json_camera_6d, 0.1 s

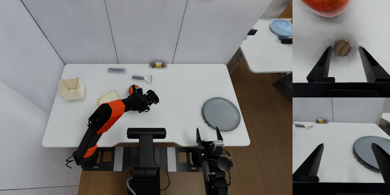R 315 164 811, -4 -90 43, 100 -4 1, 94. L -37 51 985, -5 5 100, 100 -8 6, 57. Camera 916, 1 -47 -88
{"right": {"position": [0.315, 0.164, 0.811], "rotation": [-0.006, -0.428, -0.904, 0.999, -0.043, 0.013], "gripper": 0.094}, "left": {"position": [-0.037, 0.051, 0.985], "rotation": [-0.084, -0.996, 0.042, 0.995, -0.081, 0.055], "gripper": 0.057}}

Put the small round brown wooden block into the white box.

{"right": {"position": [0.315, 0.164, 0.811], "rotation": [-0.006, -0.428, -0.904, 0.999, -0.043, 0.013], "gripper": 0.094}, "left": {"position": [-0.039, 0.051, 0.989], "rotation": [-0.085, -0.995, 0.042, 0.995, -0.083, 0.055], "gripper": 0.015}}
